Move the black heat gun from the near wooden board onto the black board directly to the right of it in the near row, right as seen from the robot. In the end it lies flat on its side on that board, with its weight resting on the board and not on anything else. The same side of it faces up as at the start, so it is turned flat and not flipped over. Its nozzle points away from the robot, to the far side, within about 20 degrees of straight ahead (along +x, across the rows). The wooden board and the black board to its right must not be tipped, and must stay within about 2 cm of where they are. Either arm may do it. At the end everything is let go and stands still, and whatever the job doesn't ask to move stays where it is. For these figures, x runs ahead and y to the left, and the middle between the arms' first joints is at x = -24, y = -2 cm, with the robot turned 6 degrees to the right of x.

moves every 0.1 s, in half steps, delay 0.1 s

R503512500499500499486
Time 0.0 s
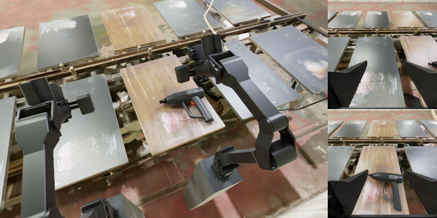C554 R528623390469564570592501539086 L415624341473565571594500535087

R507524499496500498487
R516550496494500497500
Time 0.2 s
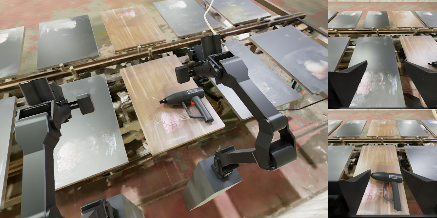C554 R529625390470565570592501539072 L415624341473565571594500535086

R523570495493498495500
R533600494489498494500
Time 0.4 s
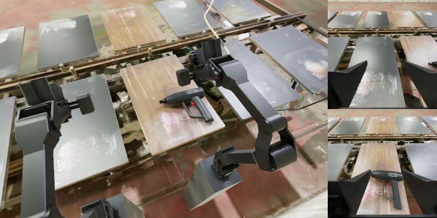C554 R530630389471567568592501539074 L415624341473565571594500535086

R539618492486498494500
R550624492486498494500
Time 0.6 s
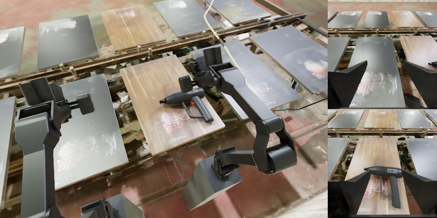C554 R534641389472571565592501539073 L415624341473565571594500535086

R556618493488498492500
R553600493489498494500
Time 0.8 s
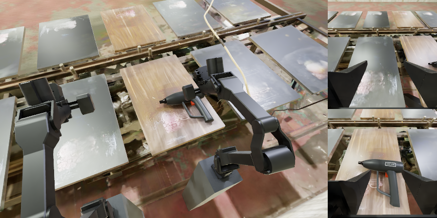C554 R539653388473574561592501540073 L415624341473565571594500535086

R546582494490498495500
R531552496494500497500
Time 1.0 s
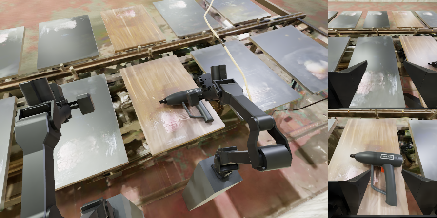C554 R545663387474577558592501540073 L415624341473565571594500535086

R521532497
R509514498
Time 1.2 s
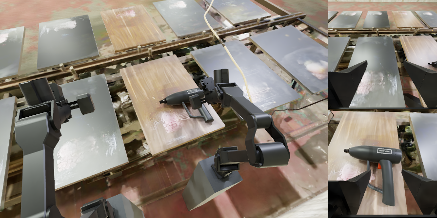C554 R547668386475578557592500540073 L415624341473565571594500535086

R503504500
hold
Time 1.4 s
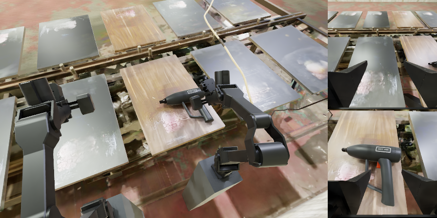C554 R548669386475578557592501540073 L415624341473565571594500535086

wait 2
R498506504
R497516508
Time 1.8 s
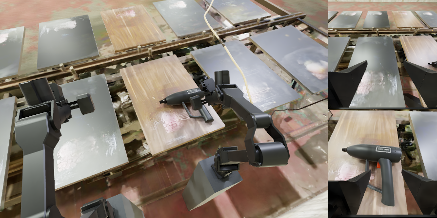C554 R548669386475578557592501540073 L415624341473565571594500535086

R494540514499498501500
R492558518
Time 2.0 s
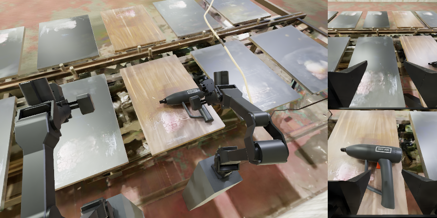C554 R548671388474578557591501540073 L415624341473565571594500535086

R492568515
R495566513
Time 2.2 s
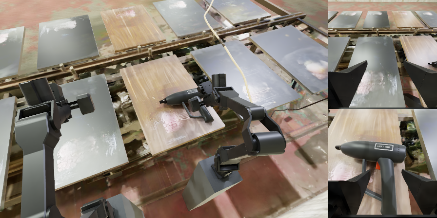C554 R547678389474579556591501541073 L415624341473565571594500535086

R498558507
R498546504
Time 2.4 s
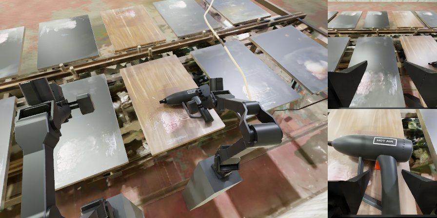C554 R546684390473579556591501541073 L415624341473565571594500535086

R500532503
R501522501
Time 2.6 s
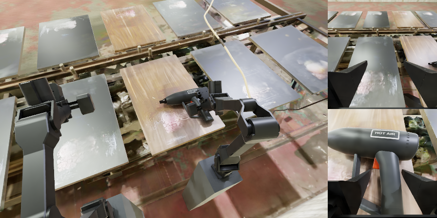C554 R546688391474578556591501541073 L415624341473565571594500535086

R501510499
R501504499
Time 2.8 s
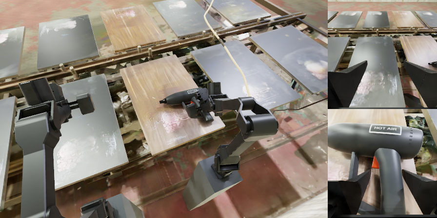C554 R546690391474578556591501541073 L415624341473565571594500535086

hold
hold
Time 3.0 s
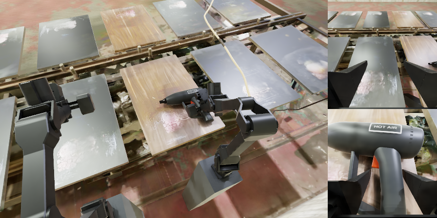C554 R546690391474579556591501541073 L415624341473565571594500535086

R501500501500500500460
R501502501500500500460
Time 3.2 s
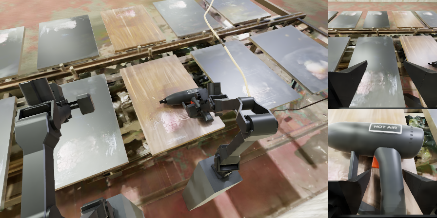C554 R546690391473579556591501541066 L415624341473565571594500535086

R500502500500500500460
R501502499500500500460
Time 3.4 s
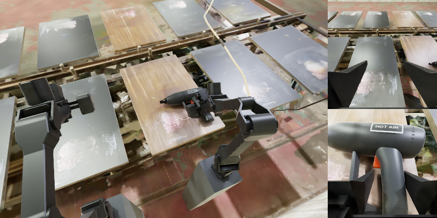C554 R546690391473578556591502542055 L415624341473565571594500535086

R500500500500500500460
R500502500500500500460
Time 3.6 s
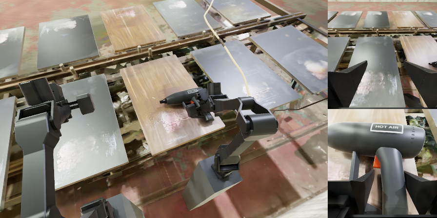C554 R546690391473578556591502542055 L415624341473565571594500535086

R500490500
R500482500
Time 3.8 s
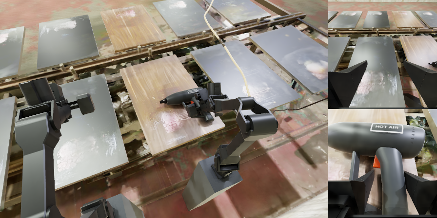C554 R546690390473578556591502542055 L415624341473565571594500535086

R496456501
R490436504504500499490
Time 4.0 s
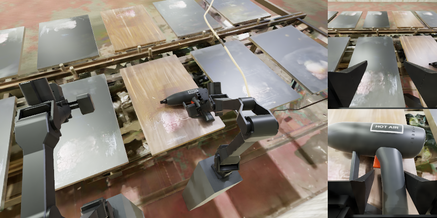C554 R546689390474580554591502541055 L415624341473565571594500535086

R484422506509502498490
R483422505509502498490
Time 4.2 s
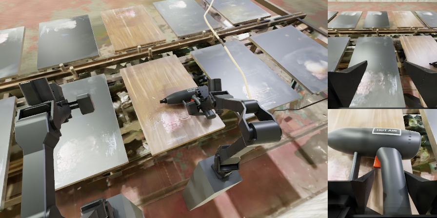C554 R545683390475580555591500541054 L415624341473565571594500535086

R487442504507502499490
R490460504
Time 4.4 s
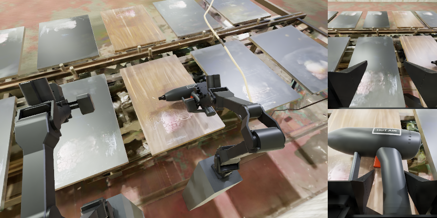C554 R544677390477579557592498540054 L415624341473565571594500535086

R496480504
R496486504
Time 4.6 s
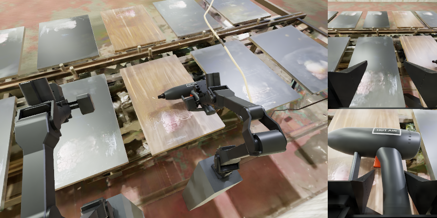C554 R543675390477579557592498540054 L415624341473565571594500535086

R497490506
R497490506
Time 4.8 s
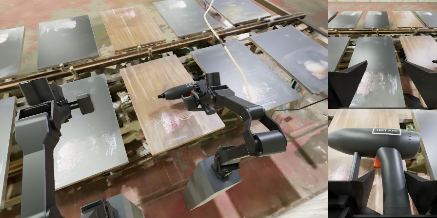C554 R543674390477579557592498540054 L415624341473565571594500535086

R498490504
R497488506
R498492504
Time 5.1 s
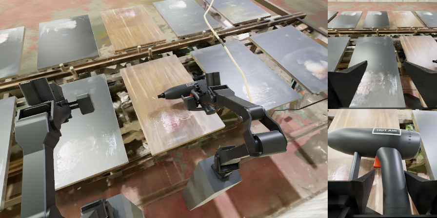C554 R543674390477578558592498540054 L415624341473565571594500535086

hold
hold
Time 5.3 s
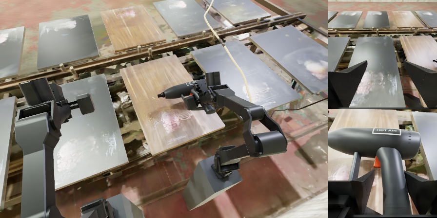C554 R543673390477578558592498540054 L415624341473565571594500535086

hold
R497490500
R496478498503502500490
R490448498507504499490
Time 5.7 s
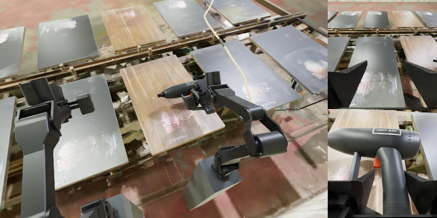C554 R543672390477578558592498540054 L415624341473565571594500535086

R486424497510506496490
R485394495514510498490
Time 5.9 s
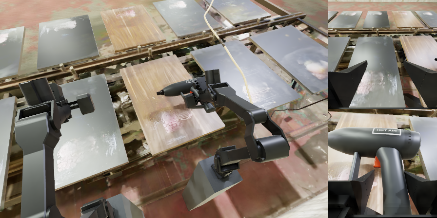C554 R541666390478576561592496538054 L415624341473565571594500535086

R488376492517512498490
R496364490518514499490
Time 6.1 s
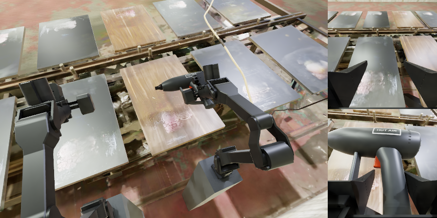C554 R540656389481574565593493535054 L415624341473565571594500535086

R505362490518516499490
R524364494517520501490
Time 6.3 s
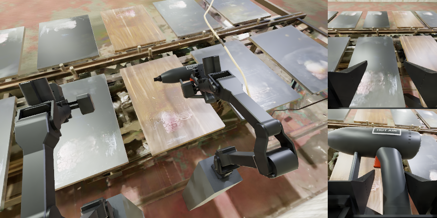C554 R539642389484569570595491531054 L415624341473565571594500535086

R540368499515522502490
R565380506513526502490
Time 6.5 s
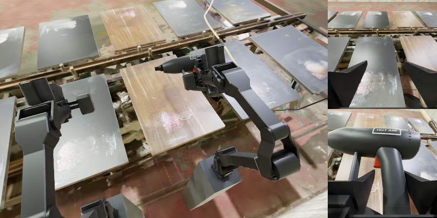C554 R541629388488565575597490524054 L415624341473565571594500535086

R580388511510530505490
R601414522505536509490
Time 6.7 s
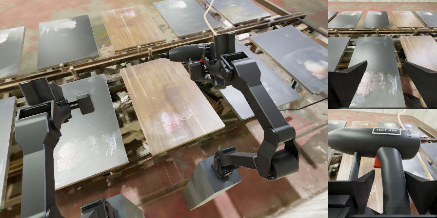C554 R548616389495562579599490514054 L415624341473565571594500535086

R612432528504538510490
R623460534498540513490
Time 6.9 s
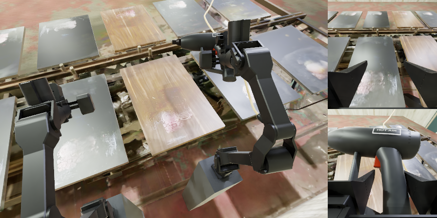C554 R559608392503560580600493501054 L415624341473565571594500535086

R627478536497540514490
R631500537496540517490
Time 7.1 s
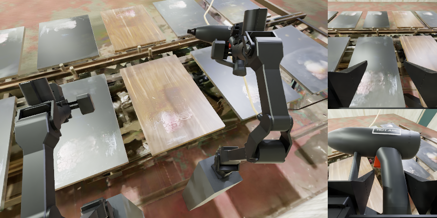C554 R571605395512561578599498487054 L415624341473565571594500535086

R631514534498538515490
R629532534498536513490
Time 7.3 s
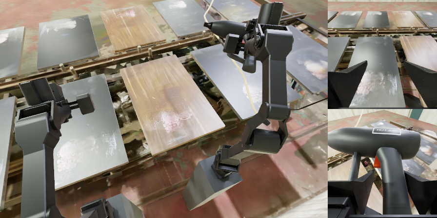C554 R585605399519563575596503473054 L415624341473565571594500535086

R626542534497536511490
R616558535497534508490
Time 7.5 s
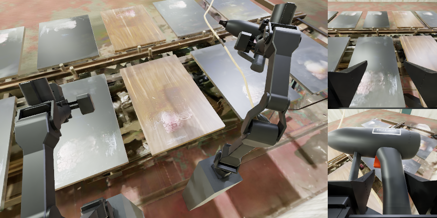C554 R598609402526565571592507460054 L415624341473565571594500535086

R609570536497530508490
R597586538496528504490
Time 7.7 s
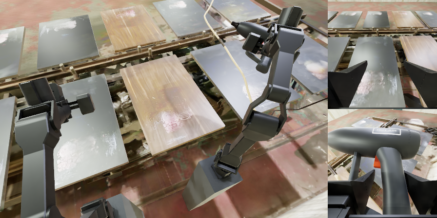C554 R609616406531567567586510450054 L415624341473565571594500535086

R592596538494526503490
R581606535494524500490
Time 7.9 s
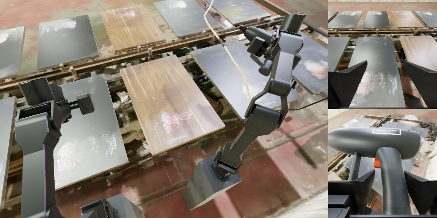C554 R618625410536569563581510442054 L415624341473565571594500535086

R572610532493522498490
R560616530494522497490
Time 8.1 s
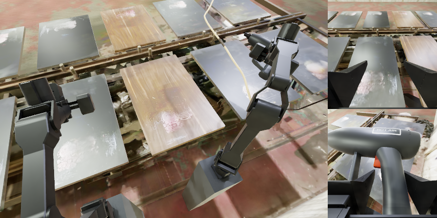C554 R626636413541570558576509436054 L415624341473565571594500535086

R555620525493520495490
R546624518494518497490
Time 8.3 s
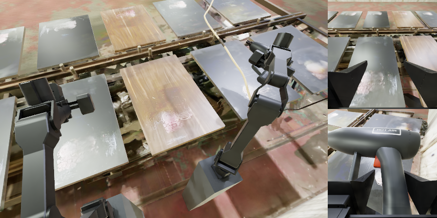C554 R631649416546571553572506430054 L415624341473565571594500535086

R538626512494516497490
R527616505496514496490
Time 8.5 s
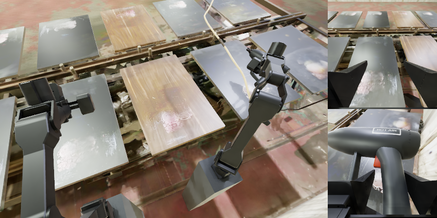C554 R635662418549572549568504427054 L415624341473565571594500535086

R518604502496510496490
R510586499
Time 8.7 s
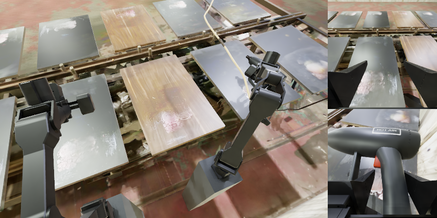C554 R637674418552572545565501424054 L415624341473565571594500535086

R506572500
R503554497
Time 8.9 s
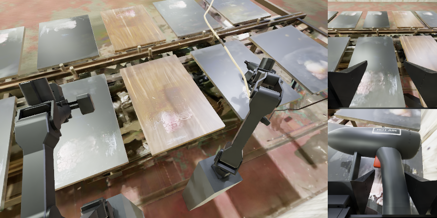C554 R638682418553572544564501423054 L415624341473565571594500535086

R501540499
R501524499
